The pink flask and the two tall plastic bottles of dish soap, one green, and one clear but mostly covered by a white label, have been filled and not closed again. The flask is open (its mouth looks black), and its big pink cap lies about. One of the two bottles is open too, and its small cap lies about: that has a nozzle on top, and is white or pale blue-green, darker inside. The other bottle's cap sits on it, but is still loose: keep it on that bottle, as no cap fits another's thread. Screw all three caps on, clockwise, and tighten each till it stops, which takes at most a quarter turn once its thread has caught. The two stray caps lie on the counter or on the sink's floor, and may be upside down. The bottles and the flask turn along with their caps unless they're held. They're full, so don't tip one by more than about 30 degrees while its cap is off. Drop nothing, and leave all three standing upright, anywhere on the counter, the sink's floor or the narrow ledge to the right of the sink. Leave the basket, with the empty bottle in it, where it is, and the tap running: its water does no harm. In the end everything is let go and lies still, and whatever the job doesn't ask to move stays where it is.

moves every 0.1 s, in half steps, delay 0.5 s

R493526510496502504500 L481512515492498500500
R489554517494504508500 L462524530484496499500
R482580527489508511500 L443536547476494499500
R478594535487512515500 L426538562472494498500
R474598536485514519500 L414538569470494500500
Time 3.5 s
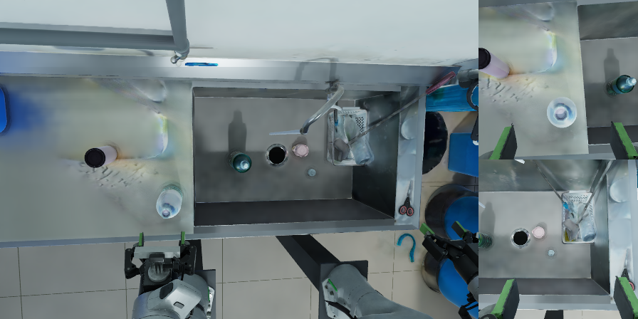C600 R662689188499587550600500502088e649650038 L483690189499586551600502498088e498649039

R472596538483514519500 L409540573468494502500
R470594538483514519500 L408542571470496504500
R468592538483516519500 L408542569470498504500
R468592538483518519500 L408542563472500504500
R468594536483518517500 L408540559472500504500
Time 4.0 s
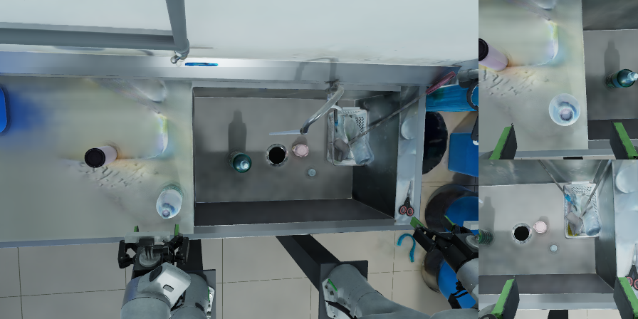C600 R661702190498590544600503498088e649645043 L477696194501591542600498501088e497641049

R470594536483518515500 L411542555474500504500
R470596534483520515500 L411542555476502505500
R470596534483520513500 L411542555478502505500
R470596534483522513500 L413544553478504503500
R470594536483522511500 L415544553480504503500
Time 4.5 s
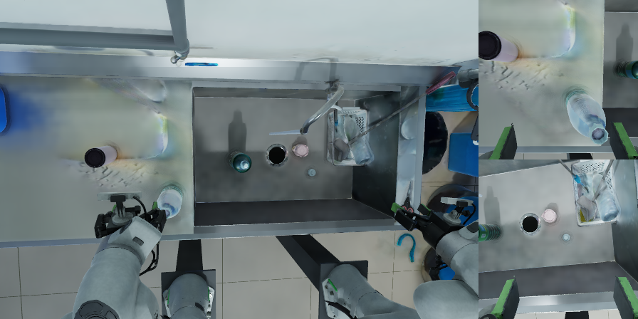C600 R657719195493594534599512489088e651635057 L464706205502596527600497504088e494627072

R470594538485522509500 L417544555482504501500
R470592540486522507500 L420546557484504501500
R470592540486522505500 L424546558484504499500
R470594540486524503500 L428548558486506497500
R470594540486524503500 L430550560486506497500
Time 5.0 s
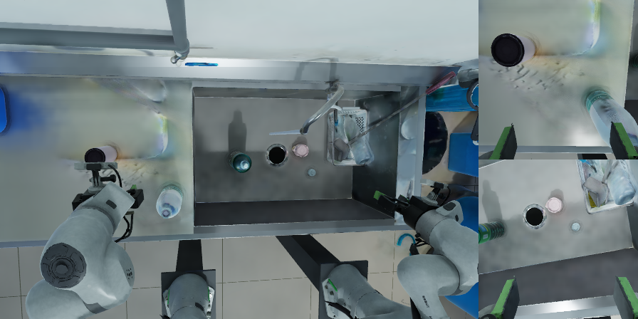C600 R653737198490596525596516477088e652626075 L450715213500599515600499505088e490623094

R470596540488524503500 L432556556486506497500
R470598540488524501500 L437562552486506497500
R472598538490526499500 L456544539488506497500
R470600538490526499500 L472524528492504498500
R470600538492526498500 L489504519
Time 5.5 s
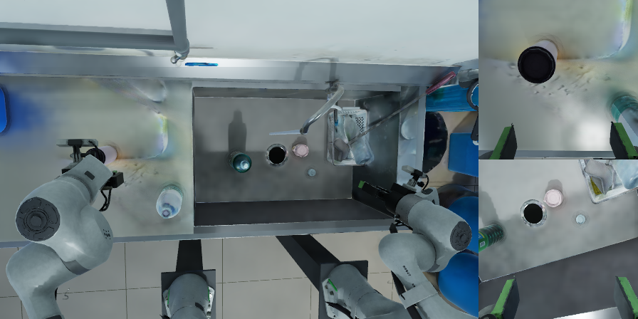C600 R649754202490598517592515464088e651623097 L436725221499600506600501503088e487624114

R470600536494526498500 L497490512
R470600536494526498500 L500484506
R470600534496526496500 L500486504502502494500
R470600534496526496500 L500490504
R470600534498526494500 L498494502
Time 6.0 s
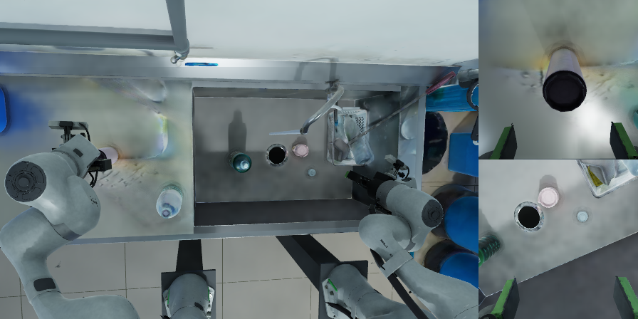C600 R645772206493599511587511451088e648625119 L429735227498600499600502501088e485628128

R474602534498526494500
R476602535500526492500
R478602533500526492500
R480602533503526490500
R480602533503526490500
